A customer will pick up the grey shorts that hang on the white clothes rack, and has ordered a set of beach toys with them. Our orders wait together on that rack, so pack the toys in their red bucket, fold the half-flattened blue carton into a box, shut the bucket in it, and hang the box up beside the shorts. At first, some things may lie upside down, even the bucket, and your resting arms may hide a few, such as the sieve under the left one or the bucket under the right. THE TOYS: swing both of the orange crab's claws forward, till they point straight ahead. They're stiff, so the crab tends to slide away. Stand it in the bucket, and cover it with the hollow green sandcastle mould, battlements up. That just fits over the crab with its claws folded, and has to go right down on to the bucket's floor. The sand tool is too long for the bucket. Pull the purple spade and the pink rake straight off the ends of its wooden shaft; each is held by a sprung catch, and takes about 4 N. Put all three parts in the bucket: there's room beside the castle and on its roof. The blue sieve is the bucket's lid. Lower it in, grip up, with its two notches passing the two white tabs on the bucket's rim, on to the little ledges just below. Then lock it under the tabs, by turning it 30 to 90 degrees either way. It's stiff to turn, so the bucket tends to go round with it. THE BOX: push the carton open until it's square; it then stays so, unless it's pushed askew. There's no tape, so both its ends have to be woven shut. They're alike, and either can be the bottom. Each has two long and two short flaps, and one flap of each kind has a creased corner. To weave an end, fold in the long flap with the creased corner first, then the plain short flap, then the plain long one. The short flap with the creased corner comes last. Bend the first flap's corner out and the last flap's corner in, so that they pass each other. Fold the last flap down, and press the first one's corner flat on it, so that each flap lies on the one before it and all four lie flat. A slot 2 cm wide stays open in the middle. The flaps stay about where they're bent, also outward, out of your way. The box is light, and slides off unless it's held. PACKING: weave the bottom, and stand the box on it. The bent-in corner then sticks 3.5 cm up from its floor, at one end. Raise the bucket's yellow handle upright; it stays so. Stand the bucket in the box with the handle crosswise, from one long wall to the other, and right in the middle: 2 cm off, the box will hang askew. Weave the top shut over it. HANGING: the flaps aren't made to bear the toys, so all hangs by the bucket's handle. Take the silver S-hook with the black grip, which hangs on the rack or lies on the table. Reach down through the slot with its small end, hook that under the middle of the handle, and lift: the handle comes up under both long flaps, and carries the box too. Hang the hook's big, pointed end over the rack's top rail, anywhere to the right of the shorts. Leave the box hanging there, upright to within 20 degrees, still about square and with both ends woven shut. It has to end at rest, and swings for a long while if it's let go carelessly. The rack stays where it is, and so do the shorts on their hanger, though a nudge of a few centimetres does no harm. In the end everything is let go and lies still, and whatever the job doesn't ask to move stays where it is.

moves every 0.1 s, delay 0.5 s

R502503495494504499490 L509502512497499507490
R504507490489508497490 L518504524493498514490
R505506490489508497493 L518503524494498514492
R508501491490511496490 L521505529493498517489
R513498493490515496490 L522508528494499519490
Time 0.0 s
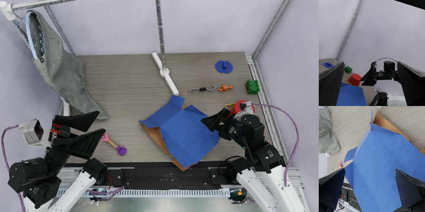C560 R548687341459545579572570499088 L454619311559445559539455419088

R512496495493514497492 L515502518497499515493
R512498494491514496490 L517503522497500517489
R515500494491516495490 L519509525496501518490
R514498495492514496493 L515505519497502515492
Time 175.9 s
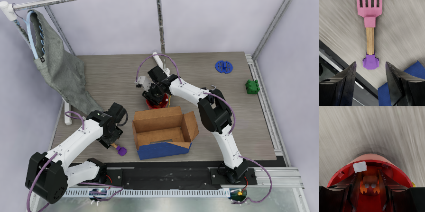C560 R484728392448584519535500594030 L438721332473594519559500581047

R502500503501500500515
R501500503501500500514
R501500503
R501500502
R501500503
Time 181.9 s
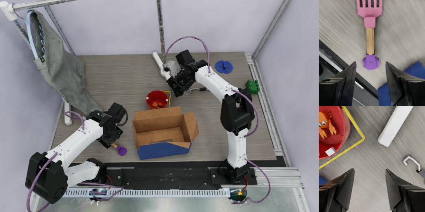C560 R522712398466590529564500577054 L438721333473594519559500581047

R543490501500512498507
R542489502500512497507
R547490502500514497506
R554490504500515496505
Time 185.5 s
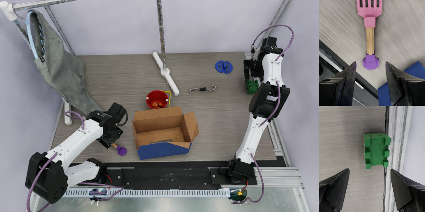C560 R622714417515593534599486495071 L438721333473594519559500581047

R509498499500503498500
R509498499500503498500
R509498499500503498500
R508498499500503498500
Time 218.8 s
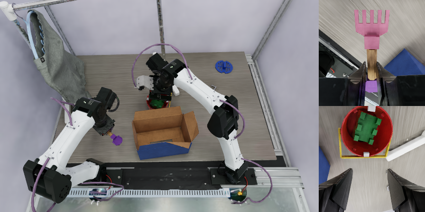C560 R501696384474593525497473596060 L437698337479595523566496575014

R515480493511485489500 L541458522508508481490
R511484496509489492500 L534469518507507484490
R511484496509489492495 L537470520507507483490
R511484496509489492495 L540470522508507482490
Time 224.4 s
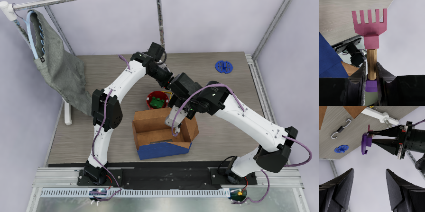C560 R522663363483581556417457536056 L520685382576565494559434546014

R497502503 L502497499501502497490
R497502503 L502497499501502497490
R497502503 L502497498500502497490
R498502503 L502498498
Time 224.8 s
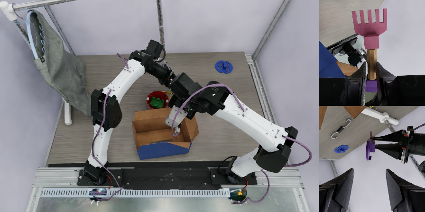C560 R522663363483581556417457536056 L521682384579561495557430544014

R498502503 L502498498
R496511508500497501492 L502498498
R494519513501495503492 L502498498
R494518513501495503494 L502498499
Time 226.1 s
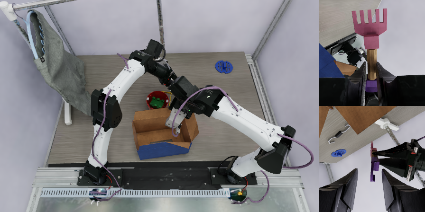C560 R521673368482581555415459532040 L521681384580559495555429543014

R502497503500503504500
R501497502500502503500
R501497502500502503500
R501497502500502503500
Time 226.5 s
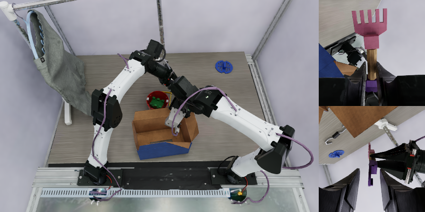C560 R520675369481580556415458531035 L521681384581559494555428542014

R501497502500502503500
R501497502500502503500
R501497502500502503500
R501497502500502503500
R500497501500501503500
R499497501
R499497501
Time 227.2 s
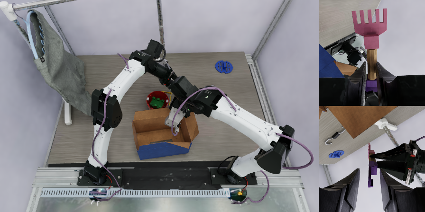C560 R520675369480580556415457531035 L521681384581559494555428542014

R499497501
R498497500
R498497500
R498497500
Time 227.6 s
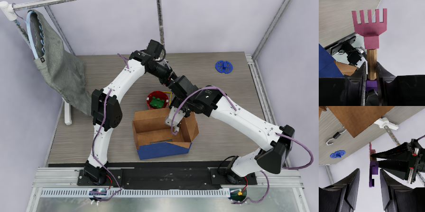C560 R521675370481580556416457533035 L521681384581559494555428542014

R498497500
R498497500
R498497500
R498497500
R498497500
R499497500
R499497500
R500497500
R500497500
R500497500
R500497500
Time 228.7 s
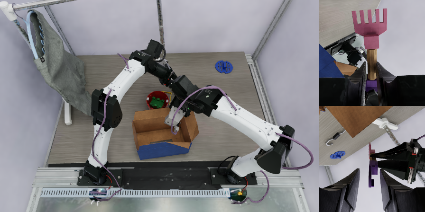C560 R521675370480580556417456533035 L521681384581559494555428542014

R503493497500501500492
R505489494500502500492
R503491495500501500480
R501493497500500500485
R500496498500499499477
R500498498500499499487
R500499497500499499493
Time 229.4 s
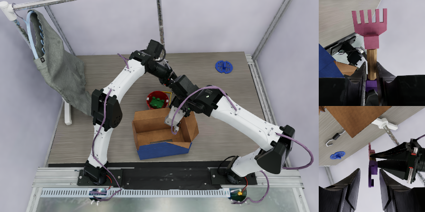C560 R521674370480580556417456533030 L521681384581559494555428542014

R500499497500499498493
R500499497500499498493
R500499497
R501498498
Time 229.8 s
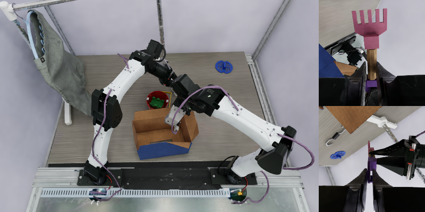C560 R521673370479580556418454534008 L521681384581559494555428542014

R501499498
R501499498
R501499498
R501499498
R501499498
R501499498
R502498499
R502499499
R502499499
R502499499
R502499499
R502499499
R502499499
R502499499
R502499499
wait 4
R500499498500500501493 L497506508503497503490
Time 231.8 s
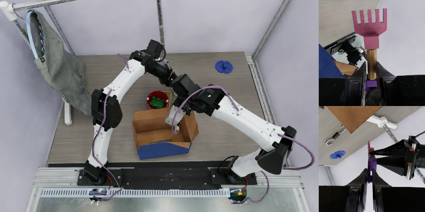C560 R521673370479580556417455534007 L522681384581558494555428542014

R498497496499499501493 L495511515504495505490
R498497494499498502493 L494514519505494505490
R497495493499498502493 L492517522506493506490
R496495493499498503493 L491520526506492507490
R495494492499497503493 L490523529507491508490
R495493491499497504493 L488526533507490509490
R494492491500497505493 L487527534507489509490
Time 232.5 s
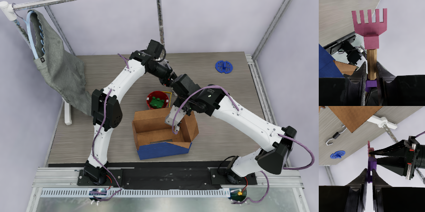C560 R521672369479580556417455533007 L522681383581558493555428542014

R498490492501500505493 L491521521502494506490
R499490491501502504493 L498512508501499503490
R498492493500503503493 L502506501
R498492494501503503493 L503504502
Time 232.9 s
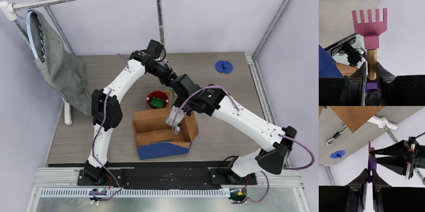C560 R521672368479581555417456533007 L521682386580560497556428542014

R498493495501502503493 L503501502
R497495494500502503493 L503500503
R494495494500500503493 L502500503
R492494494500499503493 L502500504
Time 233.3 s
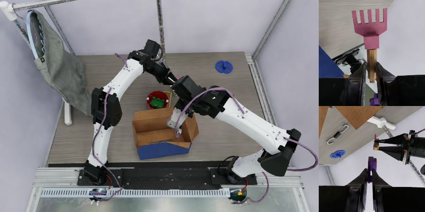C560 R522669365478580555417455532007 L518688392576565504557431544014

R491496494500498503493 L502500504500500500490
R491497496500498503493 L502500504
R493499499501499503493 L501500502
R494498501501500504493
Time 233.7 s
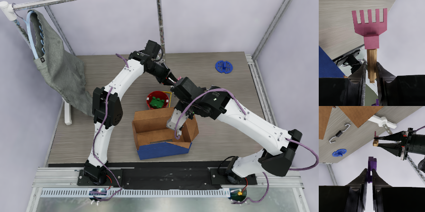C560 R522667363479580556417455533007 L518689393576565504557431544014

R494498501501500504493 L500498501
R494499501501500504493 L500498500
R494499502501500504493 L500498500
R494500502501500503493 L500497500
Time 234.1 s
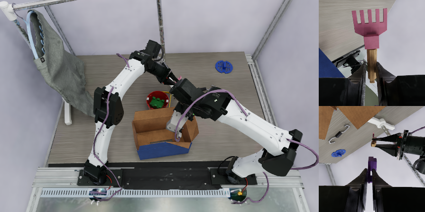C560 R521666360478581555416456532007 L519690394576565504557431543014

R494500502500500503493 L500498501
R494500502500500503493 L500497501
R494500502500500503493 L500498500
R493500502500500503493 L500498500
R493500502501500504493 L500498500
R493500502501500504493 L500498500
R493500502501500503493 L500498500
R493500502501500503493 L500498501
R493500502501500503493 L500498500
R494500503501500503493 L500498501
R494500503501500503493
R494500503500500503493
R495500502
R495501502
R495501502
R495501502
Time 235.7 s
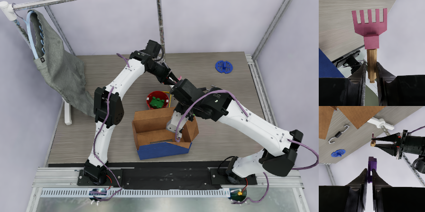C560 R521666360477580555416455531007 L519690394576565504557431543014

R495501502
R495501502
R495501502
R496501502
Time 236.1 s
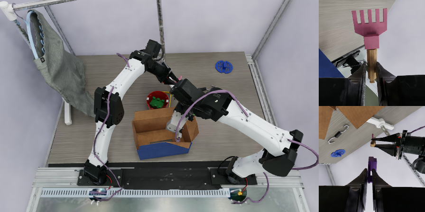C560 R521666360477580555416455531007 L519690394576565504557431543014

R497502501
R498503500
R498503500
R498503500 L487502500508503501490
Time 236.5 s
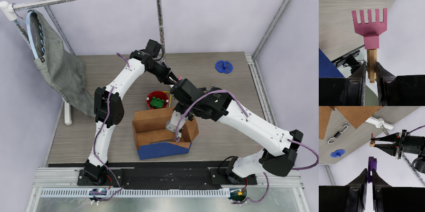C560 R520665361476580556417453531007 L519690394576565504558431544014

R498503500 L473504500516507503490
R498503500 L461506498523510505490
R498503500 L454498497528511506490
R498503500 L455487495534513505490
R498503500 L458484494536514505490
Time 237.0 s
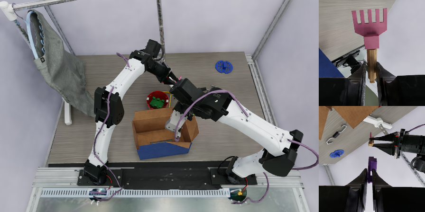C560 R520665361476579556417453531007 L518690394576565504558431543014

R498503499 L461488493536515505490
R498503499 L462495493535515507490
R498503500 L463499494534515507490
R499503500 L464500494534515508490
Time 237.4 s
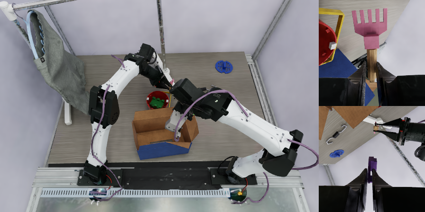C560 R520665361476579556417453531007 L505697394571570507565430529014

R499503500 L467497494534516507490
R499503500 L469495494534516507490
R499506503496506504494 L472494493533515507490
R499509505492511508493 L474494493533515506490
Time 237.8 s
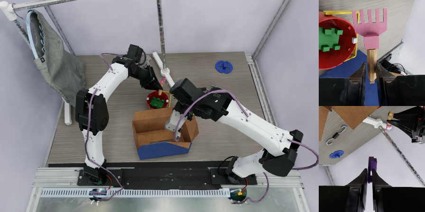C560 R520665361475579556418452531007 L495696391570570515570429505014

R497512507488516512493 L476494493532515506490
R497512509486520514493 L478494494532515506490
R496512509485521515494 L481494494533515505490
R496512507484522515493 L483494494533514505490
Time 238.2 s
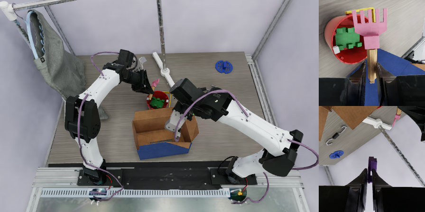C560 R520665361475579556418452531007 L485698387568570523574436478014

R496513507484521515494 L485493494533514505490
R496515508484521514494 L487490495533514505490
R494516509484521513493 L489489496533514505490
R492516511484521513494 L490490495532514504490
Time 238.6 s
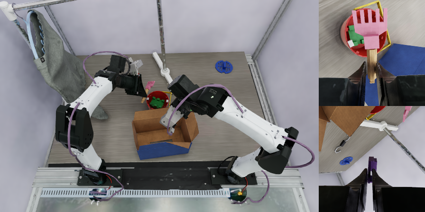C560 R518668363474582551431447549007 L476699384567567532572450452014

R489516513484520514494 L491490495532514504490
R488518514484520514494 L492490494532514504490
R486519516484520514494 L494489494532514504490
R482519519484520514494 L496488493533514504490
